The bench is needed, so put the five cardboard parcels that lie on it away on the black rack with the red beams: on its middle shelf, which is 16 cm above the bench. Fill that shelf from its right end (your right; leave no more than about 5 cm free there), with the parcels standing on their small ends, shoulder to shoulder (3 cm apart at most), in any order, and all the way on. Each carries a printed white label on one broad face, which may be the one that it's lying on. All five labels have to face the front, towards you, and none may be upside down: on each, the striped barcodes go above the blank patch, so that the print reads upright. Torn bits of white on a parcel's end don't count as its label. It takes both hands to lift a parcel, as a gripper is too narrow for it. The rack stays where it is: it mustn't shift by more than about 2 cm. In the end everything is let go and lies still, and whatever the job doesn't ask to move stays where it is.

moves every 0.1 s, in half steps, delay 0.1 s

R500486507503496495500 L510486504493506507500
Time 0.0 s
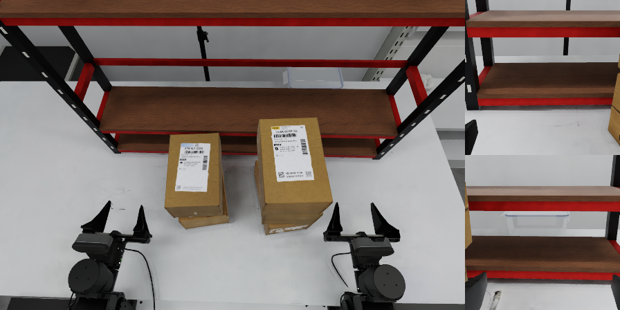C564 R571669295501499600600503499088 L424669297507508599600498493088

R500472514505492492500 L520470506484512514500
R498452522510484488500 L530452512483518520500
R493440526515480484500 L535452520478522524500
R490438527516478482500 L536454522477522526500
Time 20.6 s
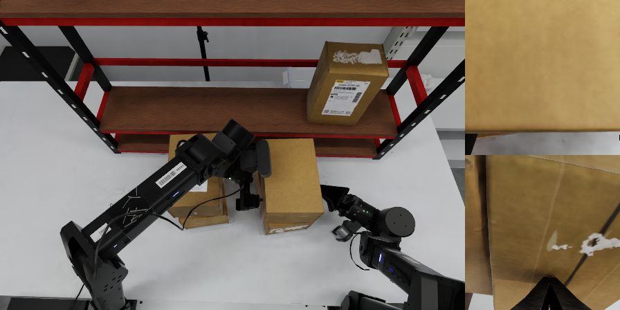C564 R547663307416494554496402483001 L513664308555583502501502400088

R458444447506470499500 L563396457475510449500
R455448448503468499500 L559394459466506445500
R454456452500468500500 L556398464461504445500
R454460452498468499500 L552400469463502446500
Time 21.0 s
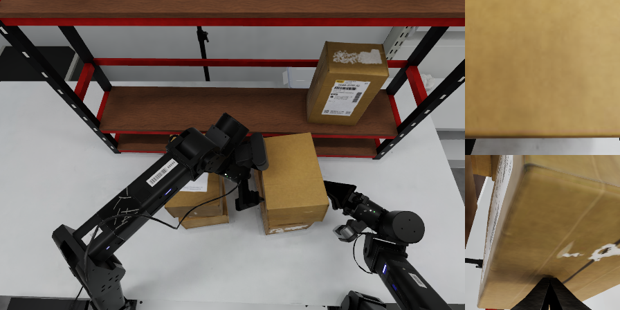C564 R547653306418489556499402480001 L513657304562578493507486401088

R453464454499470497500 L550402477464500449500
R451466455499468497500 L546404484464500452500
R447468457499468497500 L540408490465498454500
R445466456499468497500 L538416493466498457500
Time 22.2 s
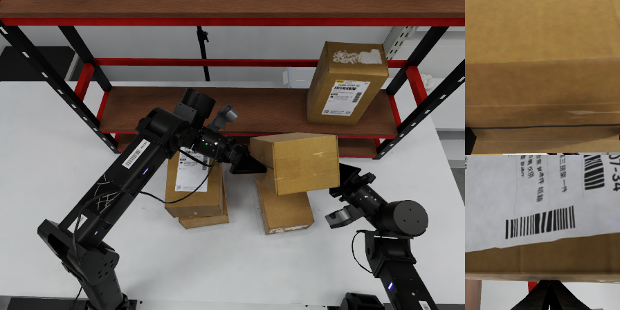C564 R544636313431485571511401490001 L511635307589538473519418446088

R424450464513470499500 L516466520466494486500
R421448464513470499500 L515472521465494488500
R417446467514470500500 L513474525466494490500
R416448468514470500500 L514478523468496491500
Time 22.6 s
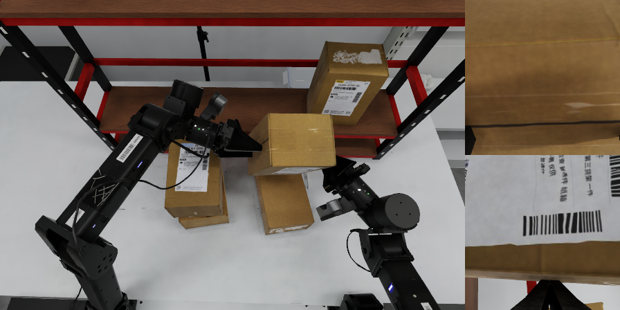C564 R542633317439485578514401492001 L509630314593526475518406471088

R419452463515466498500 L520486510478498493500
R422454463517464496500 L522488502486502496500
R422454463517464496500 L523488501490504496500
R420452462517462496500 L523490498492504495500
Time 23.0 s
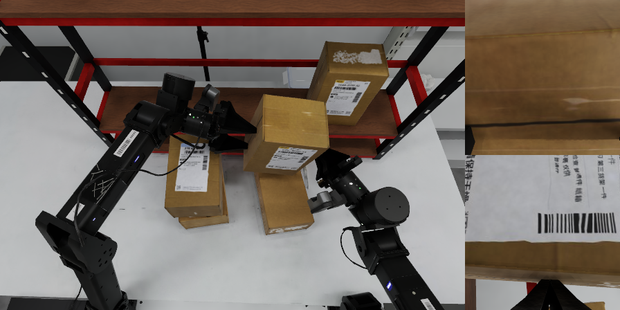C564 R539632321445486582514401493001 L507628321596521479518403487088

R420456462515462498500 L526494493492506495500
R421454460517460499500 L527492491493506496500
R421452460517460499500 L526490488493508496500
R421452460517460499500 L528490489494508494500
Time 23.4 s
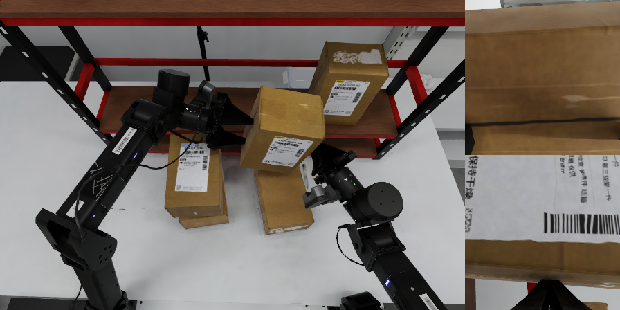C564 R538631323448488585514401494001 L505627325596519482518402495088

R422454458517460499500 L528492485496508495500
R424456455519458500500 L531492477499512494500
R427456451519456500500 L531494473500512496500
R427456451519456500500 L533494471503514495500
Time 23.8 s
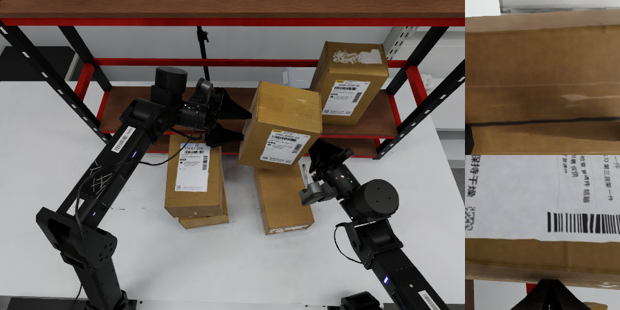C564 R537631324450488586513401494001 L505627327597518484518402499088

R428456450519456500500 L533494471503514495500
R428456450519456500500 L532494468503514495500
R426456449519456500500 L532494468503514495500
R428456450519456500500 L532494468503514495500
R428456450517456499500 L532494468503514495500
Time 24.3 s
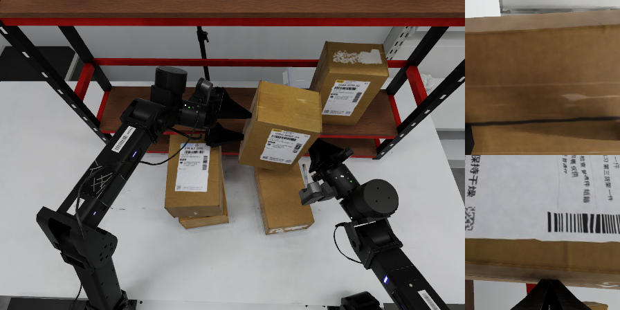C564 R537631324450488586514401494001 L505627327597518484518402499088

R426456449519454500500 L532494468503514495500
R426456449519454500500 L532492468503514495500
R428454450520454498500 L532492468503514495500
R426456449520454498500 L533492466503514495500
R416446476515464498500 L528480494498506492500
R405434501513474499500 L522468518494498491500
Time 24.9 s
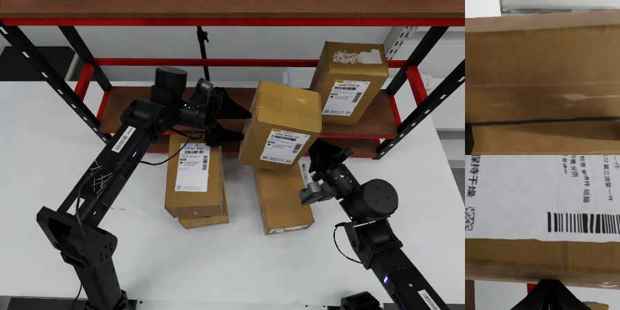C564 R537630325451489586513401495001 L504627328597518485518402500088

R408440489514470500500 L525472509496502491500
R412456497513468499500 L531484510502502489500
R412464516509470496500 L533490523507496488500
R411468510509468496500 L532490520509496489500
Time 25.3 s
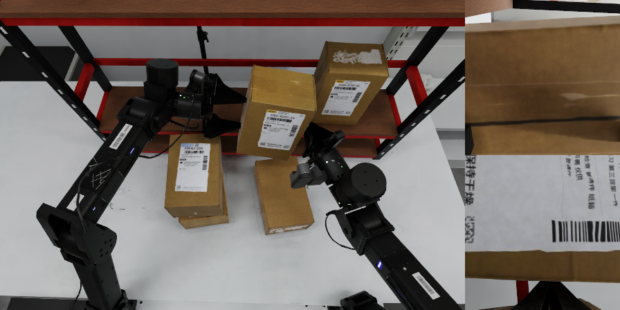C564 R535626334460490591511401494001 L503624336599513492513401505088

R408472511509464496500 L537492521512494489500
R405476523508464495500 L538496526513492487500
R404478510508460495500 L539496517512496489500
R404486510508458495500 L544500516512492489500
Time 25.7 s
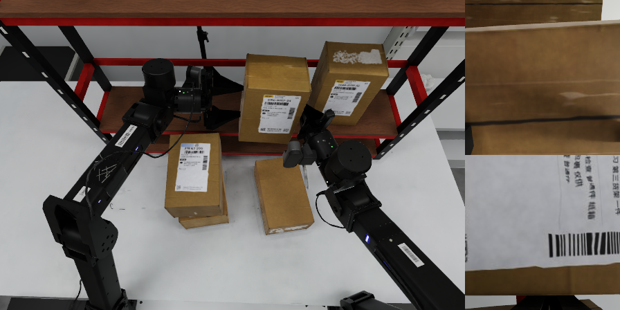C564 R535627345468493595508400496001 L502626345600508503508400504088

R402490521508456495500 L547504520513488487500
R401492523508456495500 L547504523515486488500
R402496516506456494500 L549506517514488490500
R403496515507458497500 L552504511514490490500
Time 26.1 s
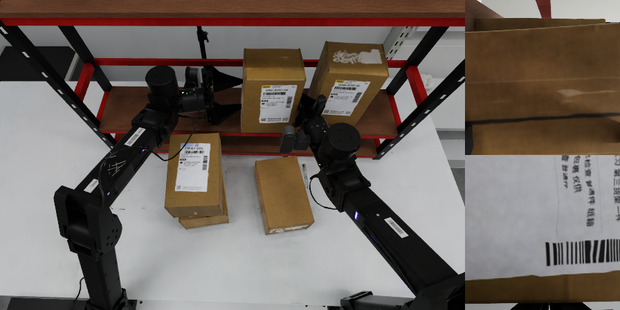C564 R535631356472497596504400498001 L502631355598504518504400504088

R405500501506456499500 L554504496511498493500
R404506487503456499500 L554508482508506495500
R403516477499454497500 L554514470501514498500
R403526474497454498500 L555522466500516500500
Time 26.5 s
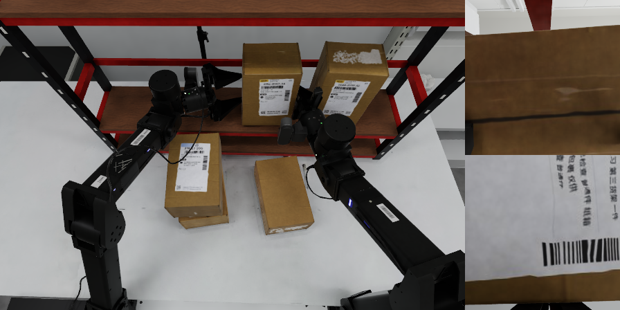C564 R535631361473497596503400497001 L502632361596501528501400500088

R411530477495458497500 L549524467497514501500
R417532478494460498500 L544526471496512502500
R440530486494470498500 L532524483496506502500
R464526494494478498500 L519520493494502501500
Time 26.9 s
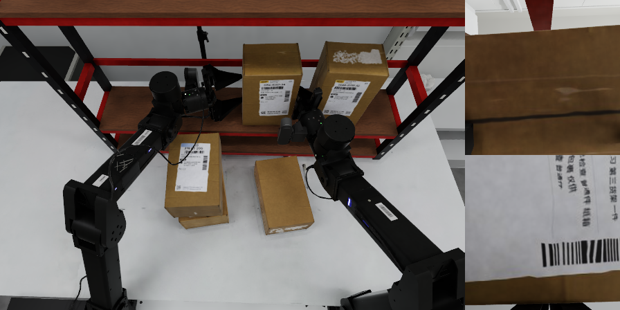C564 R535632362473496596503400497001 L502633361596500528500400498088

R486524500494488498500 L506520506494498501500
R508522505494498498500 L492518516494492501500
R514514485 L491518518494492501500
R520500465 L494516520494494501500
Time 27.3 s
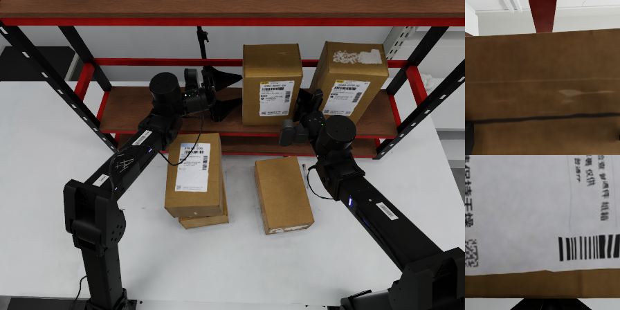C564 R536636361472500596502400500001 L502634361596500528500400499088

R519480443 L501512522
R514472433 L505512522
R506478442 L504510519
R505482454 L534510510
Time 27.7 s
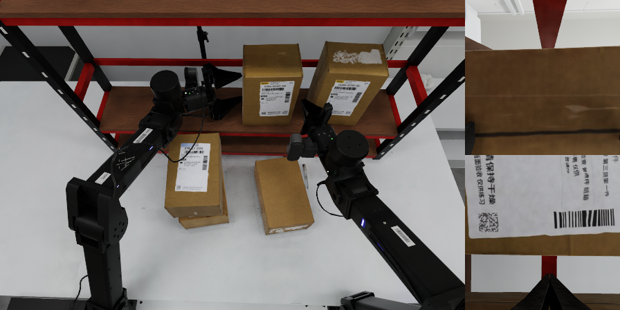C564 R539634350471500596502400501001 L502634364596501529501400500088

R507484459 L564512500
R503486476 L553512498
R503488492 L556514490497498501500
R502492497 L554514496
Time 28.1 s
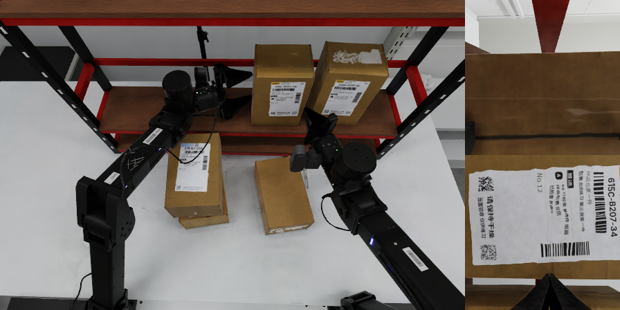C564 R539632344470500595502400501001 L509635364595501531501400500088

R504492498 L555512499
R503490499 L562514492
R502490501 L565514491498498503500
R502488501 L566514492498498503500
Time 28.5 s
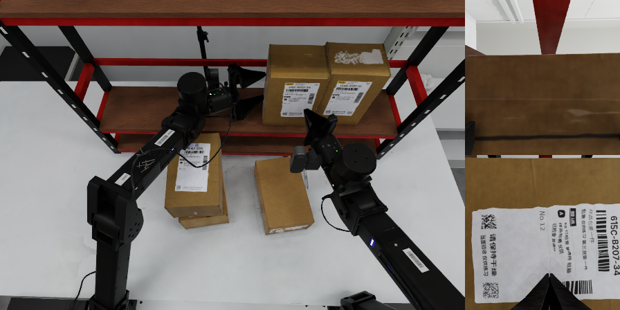C564 R540633343470501595502400502001 L517635364594501534501400500088

R502488501 L574516488499498502500
R502490501 L578516485499498502500
R500490500 L556516486
R500492500 L550518484
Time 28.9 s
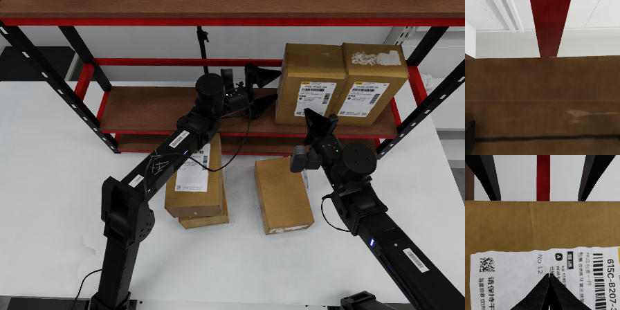C564 R540632343470500596502400501001 L527635364592501538501400500088

R500496500 L547516489498502503500
L550516489
L542518486
L538518484499504502500
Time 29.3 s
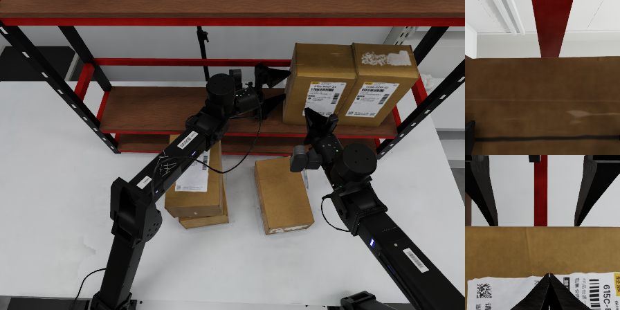C564 R540632343471499596502400500001 L532635365592501540501400500088

L537518486
L540518485499502502500
L541518483
L541518481
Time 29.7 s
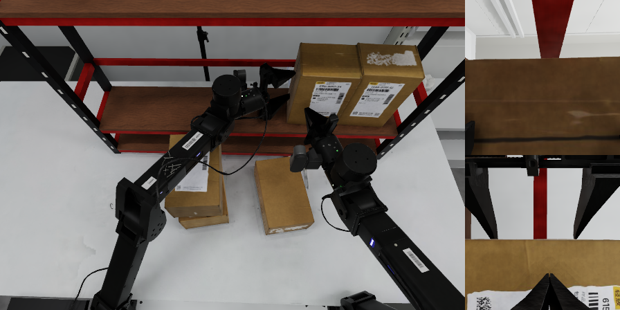C564 R540632343471499596502400500001 L535635365591501542501400500088

L541518481498504503500
L537518483498506503500
L531518481498506503500
L526518481498506503500
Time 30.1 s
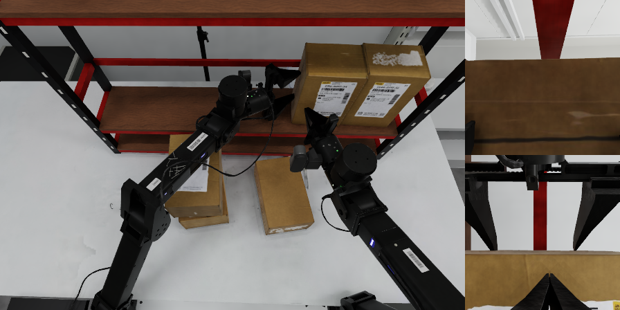C564 R540632343471499596502400500001 L538635365590501543501400500088

L523518482498506503500
L523518482498508503500
L523518482498508503500
L521516482499508502500
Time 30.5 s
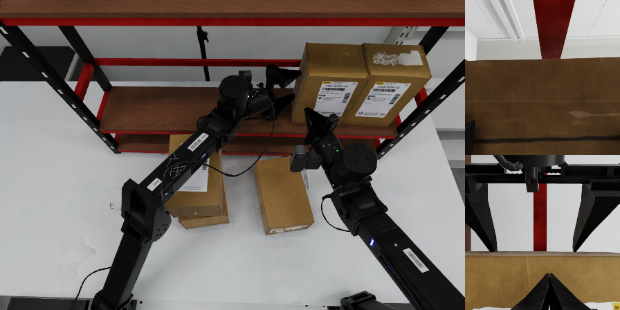C564 R540632343471499596502400500001 L538635365590501543501400500088

L517514485497506501500
L513514487497506501500
L511512490
L510510492
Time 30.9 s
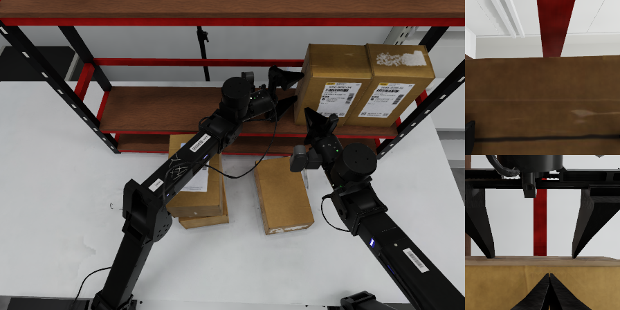C564 R540632343471499596502400500001 L540635364591501542501400500088

L506508494
L502506497
L501506498
L500504500
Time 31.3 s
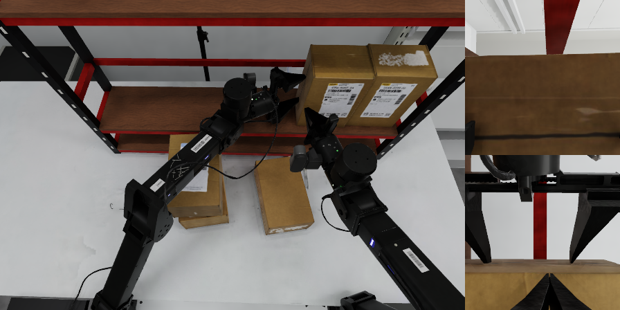C564 R540632343471499596502400500001 L541636363592501540501400500088

hold
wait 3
L480500513500494500500
L458496525502490501500
R490506496496500500500 L436482523496486502500
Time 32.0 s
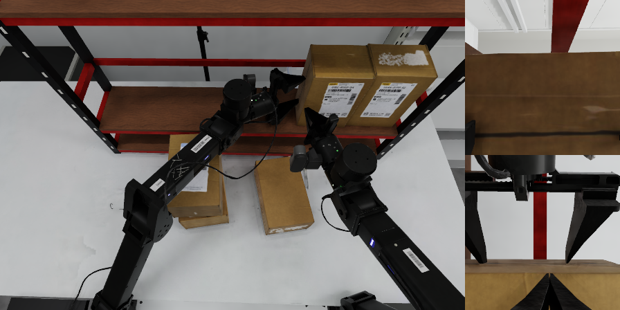C564 R540632343471499596502400500001 L540638362592503539502400501088

R480514490489498498500 L412464523492482505500
R484514492489496498500 L419460531494478501500
R482518491488496497500 L413452533497476501500
R479520489485496498500 L408450522494476501500
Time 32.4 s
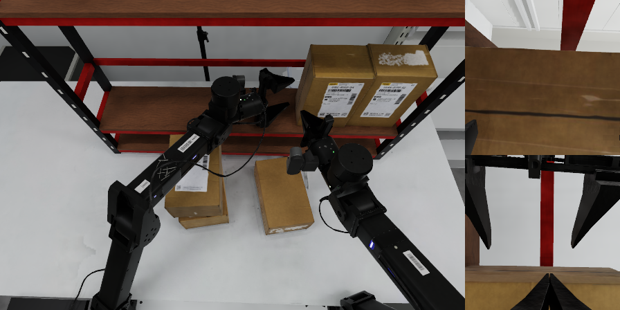C564 R537633342470503595502400504001 L533637361592509539506401508088

R474522486483494497500 L396446519492474502500
R482518491489496498500 L415450527498476499500
R482518491488496497500 L418458522497476501500
R477520488486496496500 L410468512493476503500
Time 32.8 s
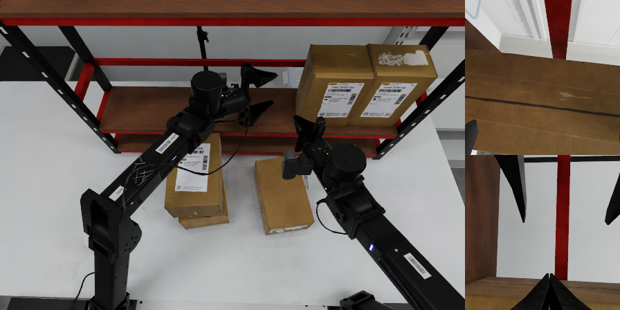C564 R533635340467511594500401512001 L522633359589515543508402517088

R474524486483494497500 L394458511493474503500
R483518489488496497500 L412454520500476500500
R483518489488496497500 L416466513499476502500
R477518488486496496500 L411476503495476504500
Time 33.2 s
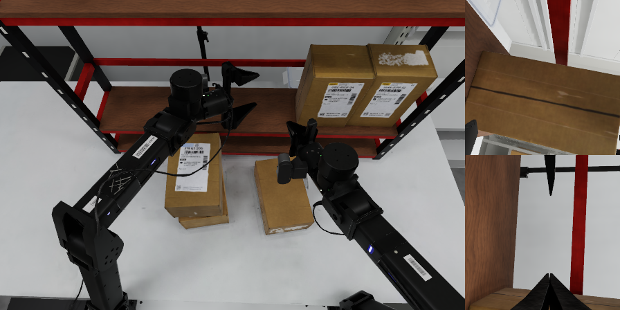C564 R529638338465519592498402520001 L510630356586521547510404525088

R472522485483496497500 L395470502493474503500
R480520490488496497500 L415466510499476502500
R479524492486496496500 L419474505499476502500
R474522488484496495500 L411482496495474504500
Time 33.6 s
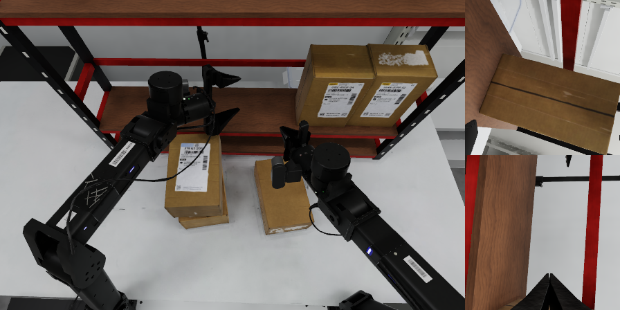C564 R525640336463526589496404526001 L499630352582527550511406533088

R469524485482494495500 L394478495494472506500
R480522490486496496500 L419474505501476503500
R480524490486496496500 L421482502500476504500
R475524487484496495500 L412488494497474505500
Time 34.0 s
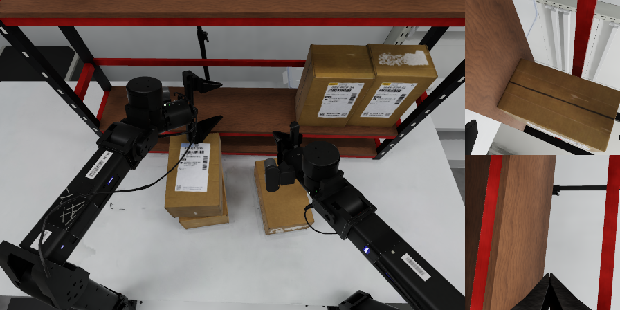C564 R521642334462534586493406534001 L488630348578533553511409540088

R469524485482494495500 L396482489494470506500
R479522489486496496500 L418478498500474504500
R477524488486496496500 L421486498498476506500
R472524485484496495500 L412492489496474507500
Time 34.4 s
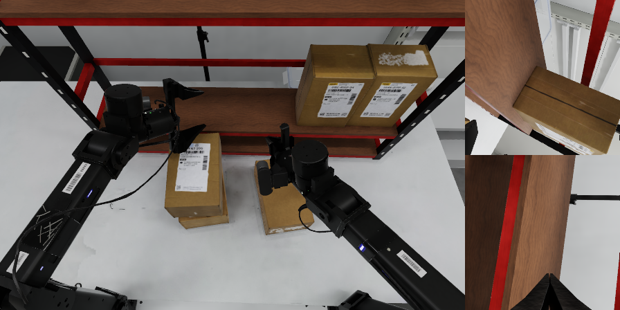C564 R517645331461542582490409541001 L478631343574539555510413548088

R468526482482494495500 L397492483493470507500
R477522488486496496500 L422484493498476506500
R475524487484496495500 L425494491497476508500
R470526484483496494500 L417502481494474510500
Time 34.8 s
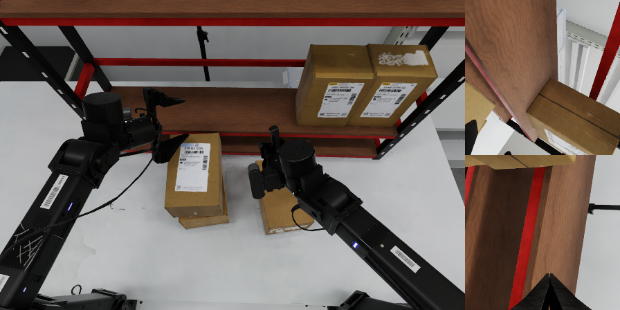C564 R512648329460549577487413548001 L467632338569545557508418556088

R465530480481494493500 L406502474491472511500
R476526485484494495500 L425496488496476510500
R475528484484496495500 L436514486494476510500
R466530479482494495500 L434528477490474512500
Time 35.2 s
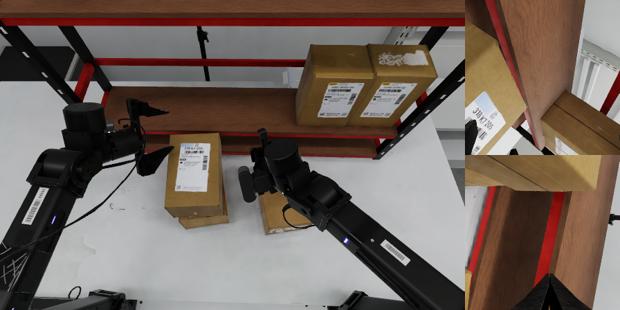C564 R507651327460557572483418555001 L458635331564553556506424565088

R461534475480494494500 L429532474487472513500
R474528481484494495500 L441516489495476511500
R481522486487496494500 L457516494498478511500
R482520487489496495500 L463518495498480511500
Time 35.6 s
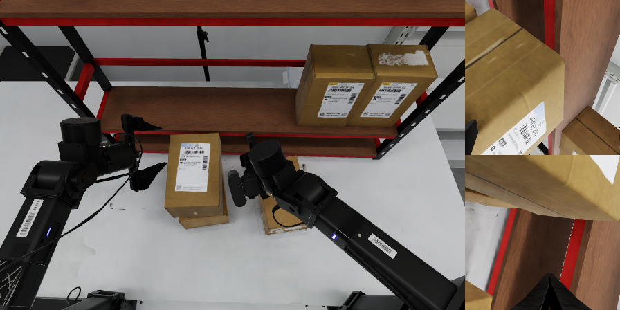C564 R501654323460564565480424562001 L453643325558561554504432573088

R482522487490496496500 L466518498498480511500
R486522489490496496500 L466512502499480509500
R486516491492496497500 L466508505502482508500
R489514491492496497500 L465504506504482509500
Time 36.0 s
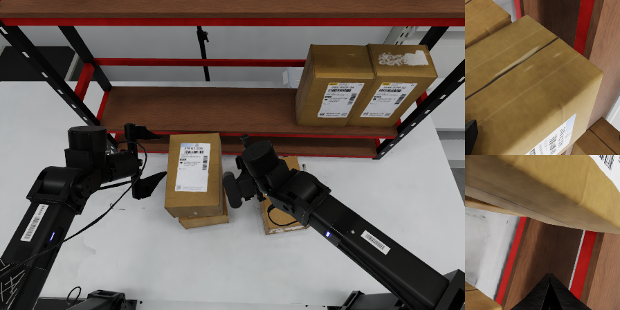C564 R499656322460567562478427565001 L453648322556565551503437577088

R489514491494496498500 L467500508505484510500
R489516491494496498500 L467498508506484509500
R489516491494496498500 L467500508505484508500
R489514491492496497500 L468500510504484509500
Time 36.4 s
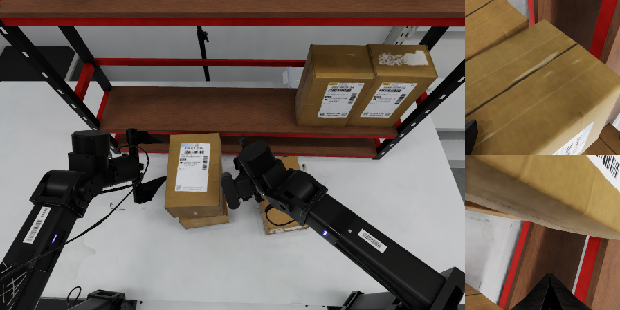C564 R497657321460569561477428566001 L453651320555567549502440580088

R491512492494498498500 L468494513506484509500
R493512493496498500500 L468492513508484510500
R496510495 L467488515509484508500
R498510496 L466484516511486509500
